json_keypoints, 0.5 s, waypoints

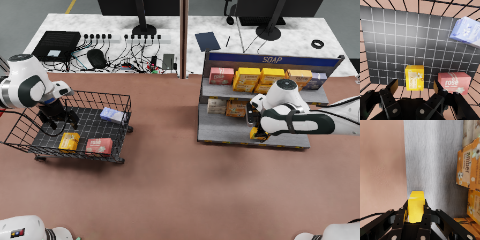R 508 -371 102, 0 1 -100, 100 -6 0, 34. L 442 524 221, -17 -2 -99, 1 -100 2, 89. Camera -6 10 1011, 54 1 -84, 2 -100 0
{"right": {"points": [508.4, -372.0, 221.7, 481.5, -369.6, 101.7, 535.5, -372.8, 101.7]}, "left": {"points": [461.9, 525.9, 338.8, 441.8, 469.3, 221.5, 441.3, 578.5, 219.7]}}

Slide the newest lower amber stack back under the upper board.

{"right": {"points": [508.5, -372.3, 223.5, 498.5, -371.3, 103.5, 518.5, -372.5, 103.5]}, "left": {"points": [465.9, 530.9, 333.0, 445.7, 476.8, 214.5, 444.5, 586.0, 215.1]}}
